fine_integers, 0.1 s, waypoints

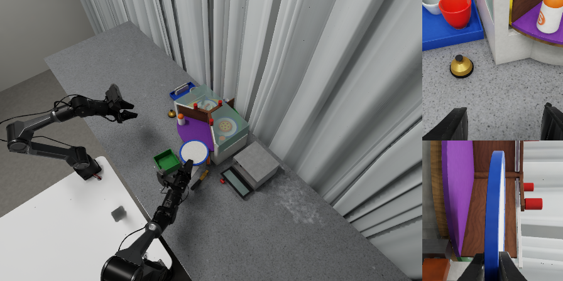R 345 -98 151, 86 50 -9, 8 3 100, 6. L 294 243 208, 78 -20 -59, -25 -97 -1, 49. Camera 111 -516 1065, 34 41 -84, 77 -64 0
34496,-9762,15121,9712,16643,15408,619,29369,24334,20839,26883,-3505,13565,4859

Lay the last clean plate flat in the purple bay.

37563,-4509,12121,9517,16950,15542,0,29354,24399,20823,26892,-3529,13493,5020
